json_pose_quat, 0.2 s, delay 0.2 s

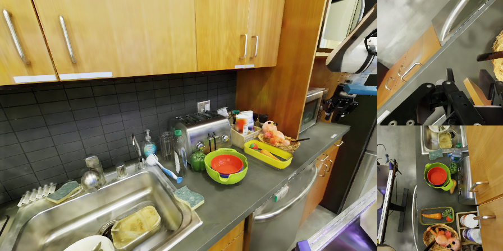R 322 -355 361, 14 3 -99, 61 78 11, 38. Camera -16 584 630, 85 -39 -35, -44 -90 -6
{"arm": {"position": [0.322, -0.355, 0.361], "rotation": [0.061, 0.326, 0.943, 0.037], "gripper": 0.038}}

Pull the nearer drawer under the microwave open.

{"arm": {"position": [0.317, -0.407, 0.317], "rotation": [0.095, 0.379, 0.919, 0.056], "gripper": 0.039}}
